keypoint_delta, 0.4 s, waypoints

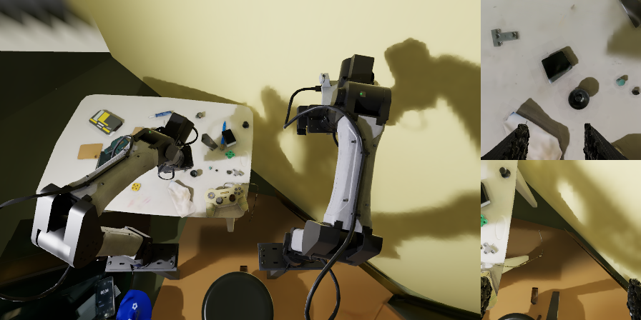R 215 550 417, -4 88 47, 100 3 2, 94. L -175 750 405, -1 95 32, 98 -5 18, 40. Camera 862, 2 87 49, 100 -3 0

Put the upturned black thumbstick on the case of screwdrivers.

L531560509484501505496500496
